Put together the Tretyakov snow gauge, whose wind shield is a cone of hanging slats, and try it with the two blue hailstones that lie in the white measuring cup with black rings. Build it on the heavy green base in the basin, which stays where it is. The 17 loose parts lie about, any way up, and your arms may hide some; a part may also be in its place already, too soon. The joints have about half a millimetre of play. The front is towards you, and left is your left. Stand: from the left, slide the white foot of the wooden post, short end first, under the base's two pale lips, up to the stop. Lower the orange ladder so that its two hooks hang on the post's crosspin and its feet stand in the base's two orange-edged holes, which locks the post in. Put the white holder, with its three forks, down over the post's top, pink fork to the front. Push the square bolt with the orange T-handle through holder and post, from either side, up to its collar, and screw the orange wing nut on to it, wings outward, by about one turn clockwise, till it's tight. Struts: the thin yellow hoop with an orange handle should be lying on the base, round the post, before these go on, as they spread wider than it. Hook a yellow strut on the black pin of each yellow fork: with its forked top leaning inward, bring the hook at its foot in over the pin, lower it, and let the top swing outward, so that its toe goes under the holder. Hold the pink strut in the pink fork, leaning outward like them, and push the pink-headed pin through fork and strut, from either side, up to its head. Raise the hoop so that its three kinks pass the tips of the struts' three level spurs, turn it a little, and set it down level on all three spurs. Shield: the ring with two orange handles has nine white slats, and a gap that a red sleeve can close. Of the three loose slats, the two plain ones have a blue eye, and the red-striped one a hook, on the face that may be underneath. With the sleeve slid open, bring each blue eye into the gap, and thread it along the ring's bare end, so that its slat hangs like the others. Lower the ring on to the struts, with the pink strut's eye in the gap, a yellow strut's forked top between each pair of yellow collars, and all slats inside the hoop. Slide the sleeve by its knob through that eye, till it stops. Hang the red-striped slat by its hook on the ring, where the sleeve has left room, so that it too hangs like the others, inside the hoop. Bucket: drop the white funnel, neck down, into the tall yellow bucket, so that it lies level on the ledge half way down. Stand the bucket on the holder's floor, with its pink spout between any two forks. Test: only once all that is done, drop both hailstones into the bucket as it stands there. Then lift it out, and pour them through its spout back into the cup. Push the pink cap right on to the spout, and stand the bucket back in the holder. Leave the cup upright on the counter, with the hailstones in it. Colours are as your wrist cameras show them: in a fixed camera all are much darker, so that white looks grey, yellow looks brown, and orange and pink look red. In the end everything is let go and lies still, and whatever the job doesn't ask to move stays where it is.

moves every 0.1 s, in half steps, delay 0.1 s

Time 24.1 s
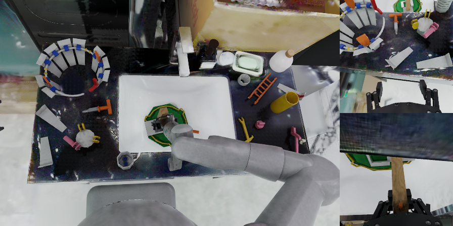C570 R527726319486587548404499473024e612651265 L408687304567570523524509403071e379630212

R500500500500500500510 L527478476496498499460
R500500500500500500508 L558486465490500499460
L584496459484500500460
R503486492 L606506463484502500472
R506472485 L615514470484504502489
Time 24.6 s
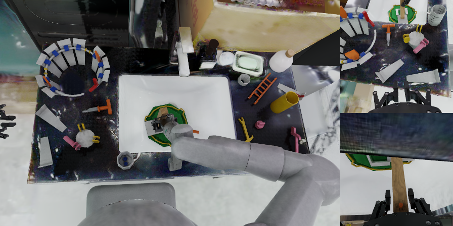C570 R528725318486587548404499473033e612650264 L422683298568571520526502404006e379620209

R513448472502502500522 L620522477486508502500
R522434463500504500522 L623526487490510501500
R561444468494516503514e546450462 L625532497494512503500
R600458481490528503500e557442443 L625532503496514502500
R623468499488536501500 L624536507499516504500
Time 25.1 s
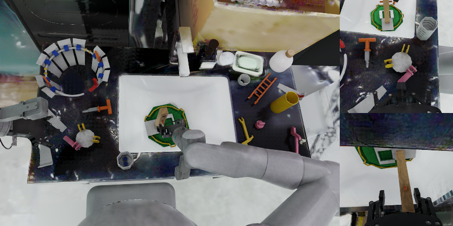C570 R536714310489589545402497481054e619644258 L451692294564577507521492402000e381640216

R622472511488538501500 L618544510501518508500
R622476523488538501500 L615550514503518510500
R623478529486538502500 L611554516505518511500e546540591
R622478537486538502500 L607560519507520511500e550526591
R622480543488538501500 L593572523510518517500
